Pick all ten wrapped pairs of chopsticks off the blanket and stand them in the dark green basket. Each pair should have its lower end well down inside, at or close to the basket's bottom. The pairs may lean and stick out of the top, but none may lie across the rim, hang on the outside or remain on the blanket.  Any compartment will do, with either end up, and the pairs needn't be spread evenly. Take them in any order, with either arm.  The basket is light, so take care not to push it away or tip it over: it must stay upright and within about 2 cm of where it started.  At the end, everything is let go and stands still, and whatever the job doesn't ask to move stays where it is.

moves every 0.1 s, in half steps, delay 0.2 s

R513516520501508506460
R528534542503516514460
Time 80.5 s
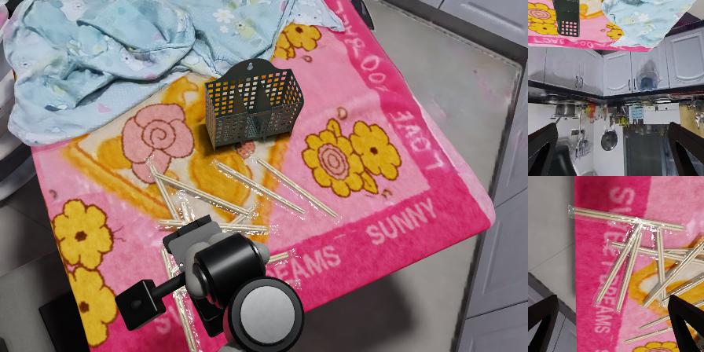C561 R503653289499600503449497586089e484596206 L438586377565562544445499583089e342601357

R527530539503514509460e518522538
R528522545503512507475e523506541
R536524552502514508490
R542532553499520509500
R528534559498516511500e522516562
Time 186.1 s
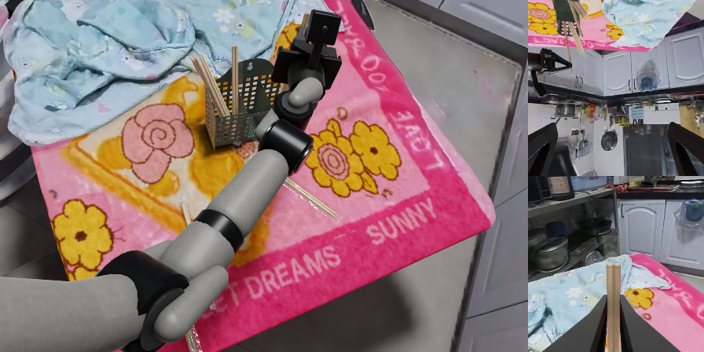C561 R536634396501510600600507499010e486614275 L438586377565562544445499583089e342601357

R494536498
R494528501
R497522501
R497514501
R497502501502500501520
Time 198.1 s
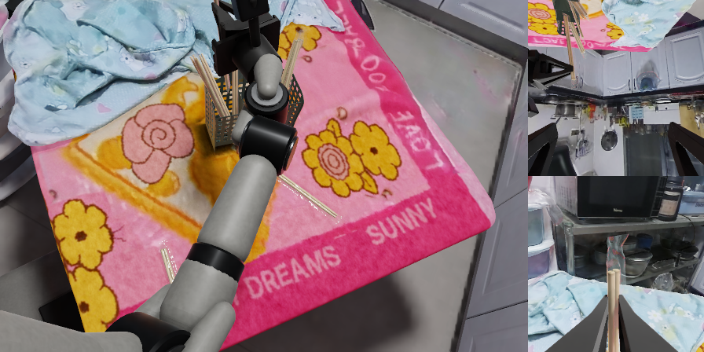C561 R498618387449505586585490551008e489616261 L438586377565562544445499583089e342601357

R507528497495500497509
R510560495490500493500
R508550495491502496500
R502546497
R499558497
R506576494
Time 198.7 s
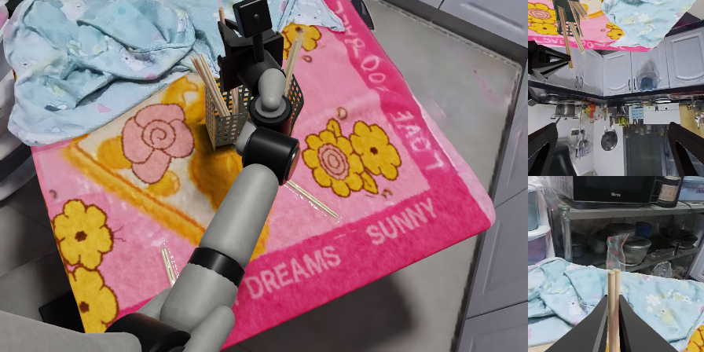C561 R501626386450510586586490551008e488616261 L438586377565562544445499583089e342601357

R506580494
R507568497503500502500
R503542499
R500532500
R502524501
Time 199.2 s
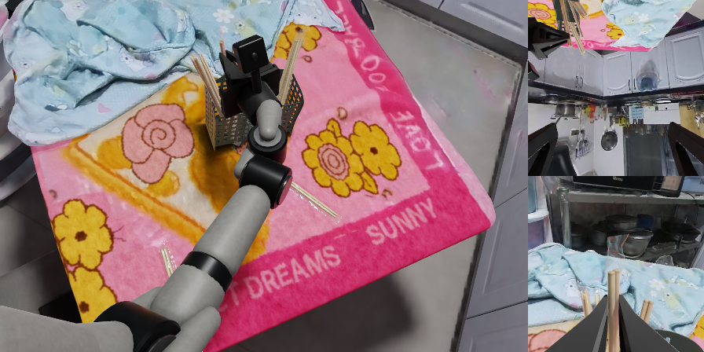C561 R502643385450510586586490551008e485620264 L438586377565562544445499583089e342601357

R503520502
R500514500
R500506500500498500522
R502500501500500500522
R502498501500500500514
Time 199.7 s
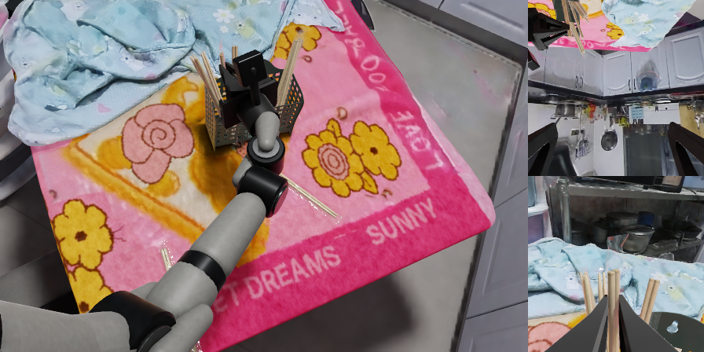C561 R503649384450509586585490551012e483622267 L438586377565562544445499583089e342601357

hold
hold
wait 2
R507472485497500498500
R514448471493500496500
R513456454480502490500
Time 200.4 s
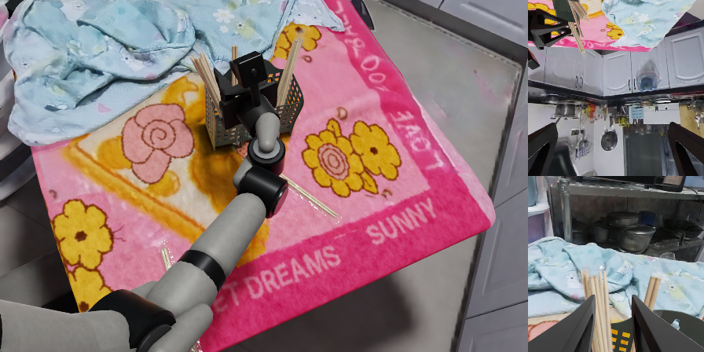C561 R503648384449510586585491552029e483621266 L438586377565562544445499583089e342601357

R508486443468504487500
R496514433462504485500e526466419
R496524426462506485500e520466425
R489536426464504486500
R485542428467504488500
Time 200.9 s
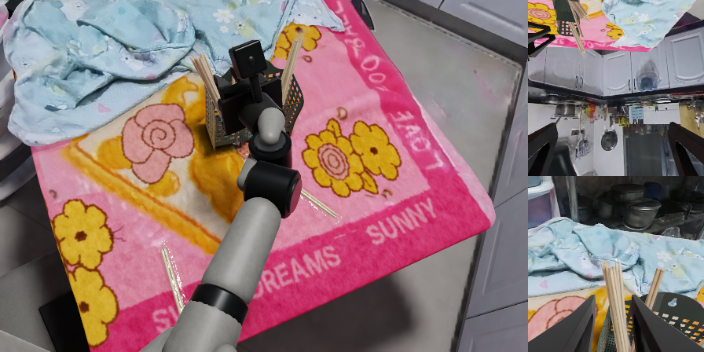C561 R503642374452529583585493552029e490615251 L438586377565562544445499583089e342601357

R493530448478504490500
R490528449478504490500
R485534442473504490500
R484532444476504489500
R491536444476506489500
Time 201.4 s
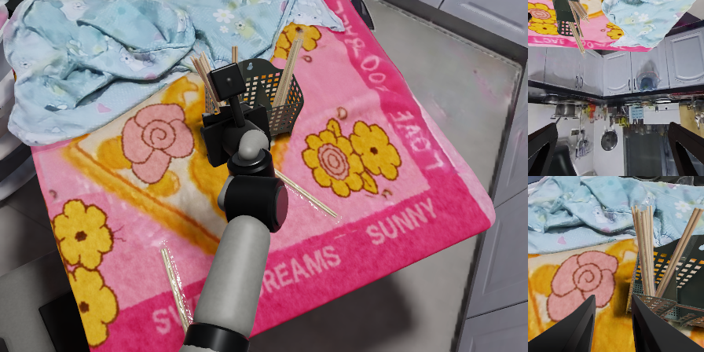C561 R499650358459555573586498550029e492607238 L438586377565562544445499583089e342601357

R487540439474506488500
R484538440476504489500
R486538441476504489500
R490538439474504488500
R486538441476504489500
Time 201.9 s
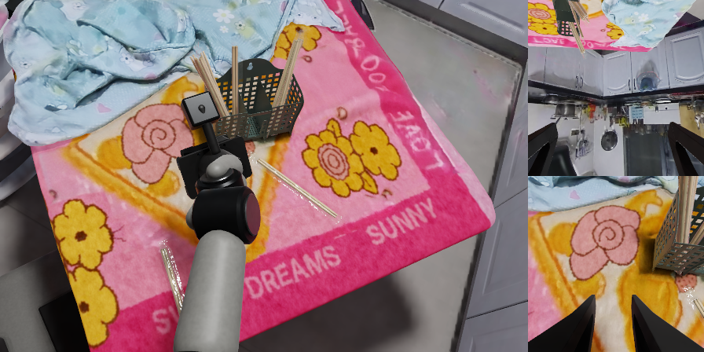C561 R494659344466572561588501547029e493601230 L438586377565562544445499583089e342601357

R486538441476506489500
R485540438474506488500
R485538442477504488500
R488538445477504488500
R485542442475506486500
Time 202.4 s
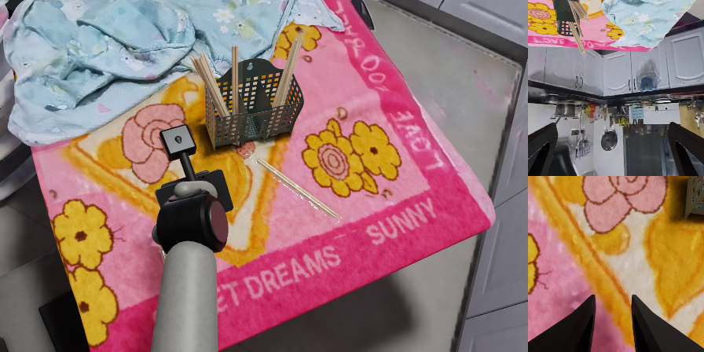C561 R489669329475586546590503544029e492598227 L438586377565562544445499583089e342601357

R486538448477504488500
R487534458480502490500
R493528467480504490500
R493524474484504492500
R494520480488502492500
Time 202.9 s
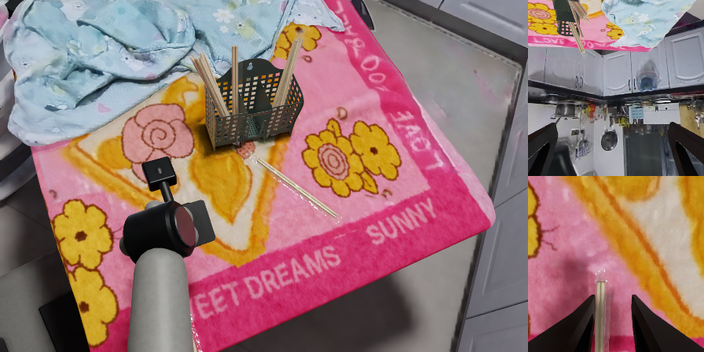C561 R486679317485594530592502540029e492598226 L438586377565562544445499583089e342601357

R499518483490502493500
R495518485491502496500
R497514491492500495500
R498514489492500495500
R497512491493500496500
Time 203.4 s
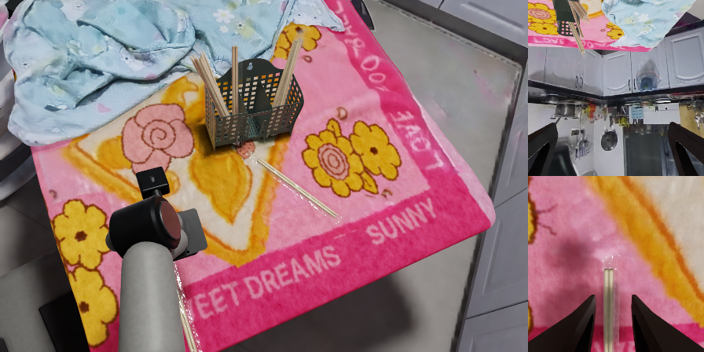C561 R485683313491598520593501538029e491600229 L438586377565562544445499583089e342601357

R502510494493502496500
R498512492493502496500
R498512492495500497500
R498510492495500497500
R498508492
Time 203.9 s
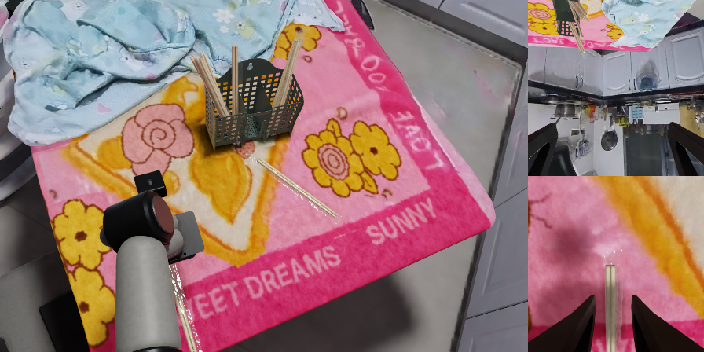C561 R485685312494599515593500537029e491602231 L438586377565562544445499583089e342601357

R499504497
R498504496
R499504494
R499504494
R498504496
R498504496
R499504494
R499504494
R499504494
R499504494
R499504494
R499504494
R499504494
R499502497
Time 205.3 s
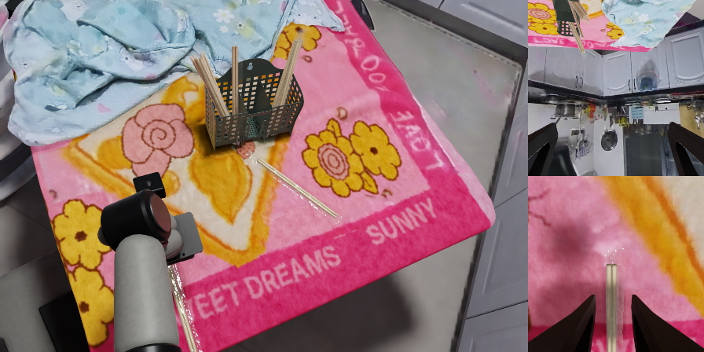C561 R485686311495599514593500537029e491602232 L438586377565562544445499583089e342601357

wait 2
R500520496
R500540496
R498542496
R491530503
R496518507
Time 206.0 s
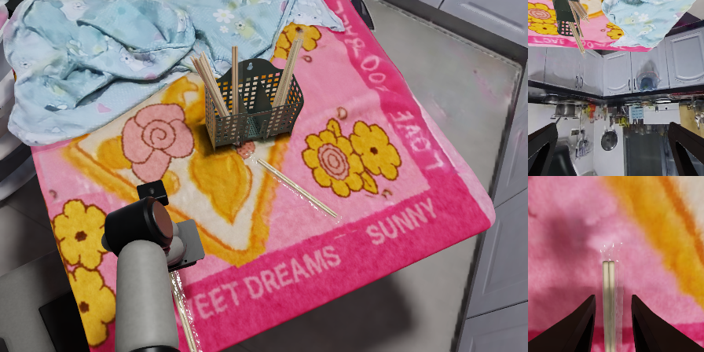C561 R486691309496599512593499536029e491604232 L438586377565562544445499583089e342601357

R497514505
R497510505
R497508505
R497508505
R498508503
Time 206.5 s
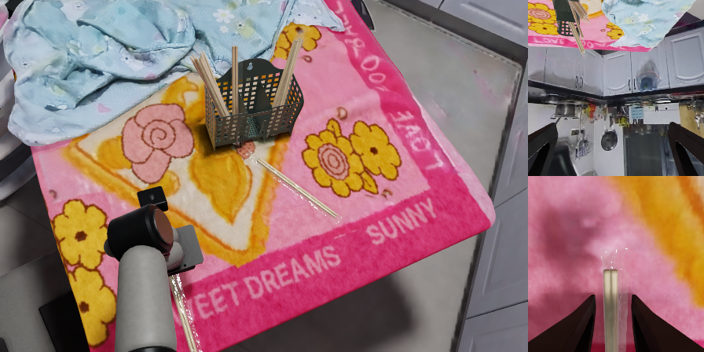C561 R485696309496599512593500536029e490606233 L438586377565562544445499583089e342601357

R498506503502500501495
R498506503502500501495
R498506503502500501495
R494506501501500503492
R496506502501500503495
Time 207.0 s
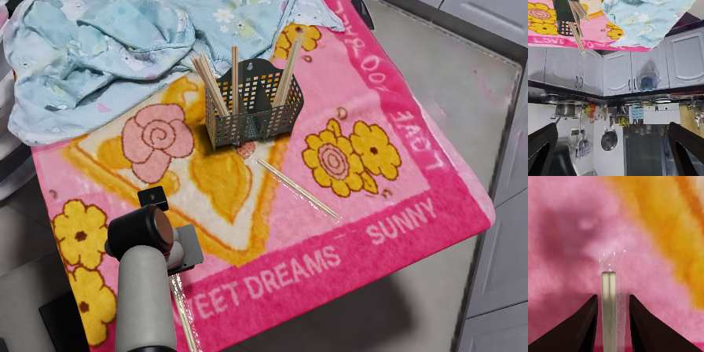C561 R485696310496599512593499537025e490607233 L438586377565562544445499583089e342601357

R493502500501500503492
R494502501501500503492
R493502500501500503495
R493502500501500503495
R493502500501500503495
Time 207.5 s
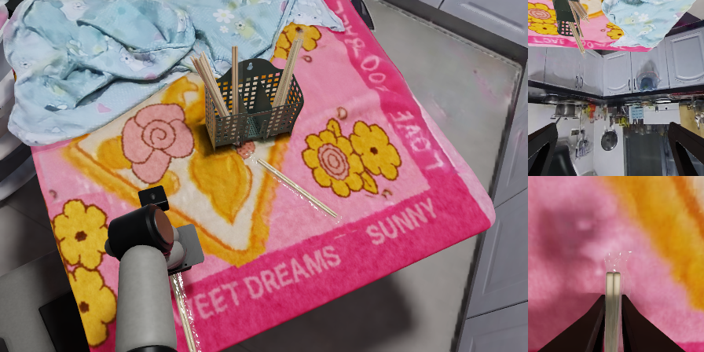C561 R486696310497599513593499536012e490607233 L438586377565562544445499583089e342601357

R493502500501500503495
R493502500501500503495
R493502500501500503495
R493502500501500503495
R492476502501498503506
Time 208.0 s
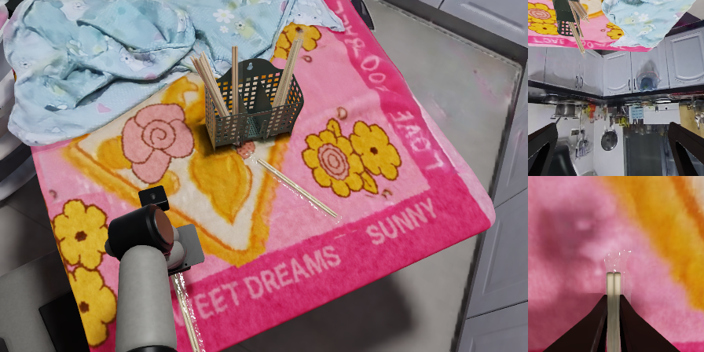C561 R486696310497599513593498536009e490606233 L438586377565562544445499583089e342601357

R492450502
R507422519512500508500
R535408535524504511500
R554406552531506511500
R553410558530506510500
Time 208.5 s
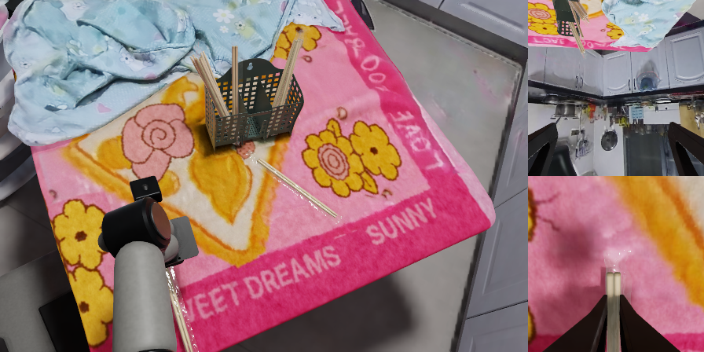C561 R482689311491598515593503537009e490604231 L438586377565562544445499583089e342601357

R549416568528504511500
R549416575528504511500
R553418577528504509500
R553420577528504509500
R548420581530504510500
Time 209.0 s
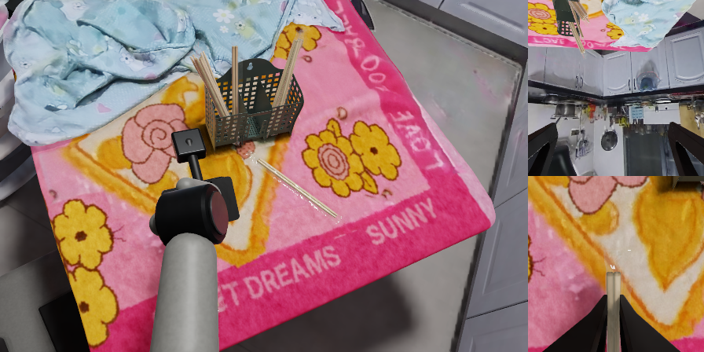C561 R495666328482588543594504533009e493598228 L438586377565562544445499583089e342601357

R551420583530504510500e506520530
R549422582530504510500e505524537
R548424584531504511500
R542430582530504512500
R545426584531506511500
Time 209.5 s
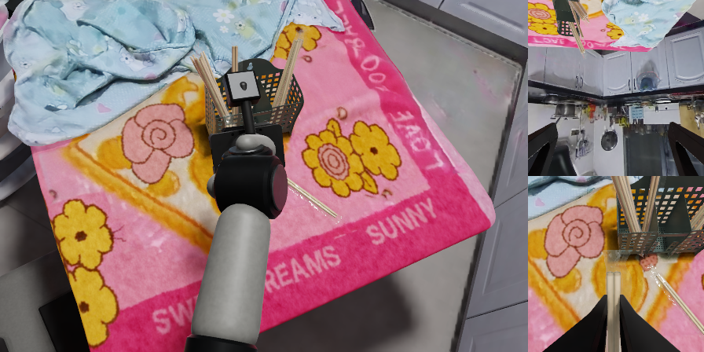C561 R509647348478573565596503529009e495601235 L438586377565562544445499583089e342601357

R544422586531506511500
R546422587534506510500
R546424592536506511500
R546422594536506511500
R537434583532506509500
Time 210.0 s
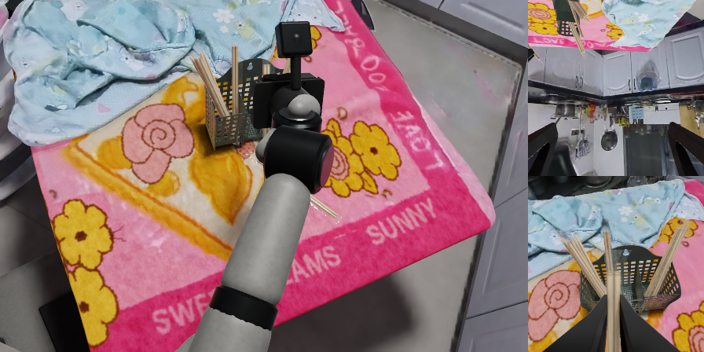C561 R520633366476554581597506525009e495606246 L438586377565562544445499583089e342601357

R531442573532506506500
R529454562527506506500
R526468555523506505500
R519472551521506504500
R515474543518504505500
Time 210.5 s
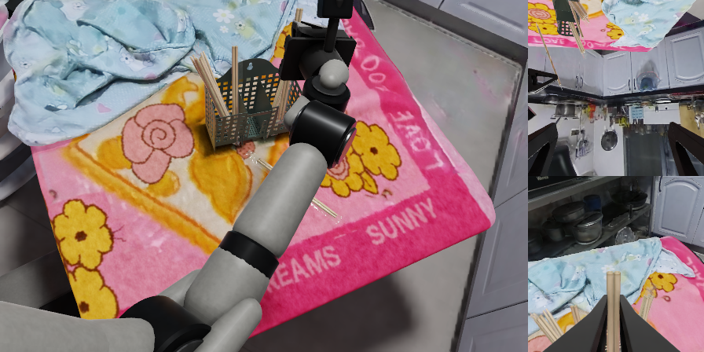C561 R530621384478527594597509520009e493609263 L438586377565562544445499583089e342601357

R513476535515504503500
R511484524509502501500
R509482520509502501500
R510482518510504499500
R508484517510504499500
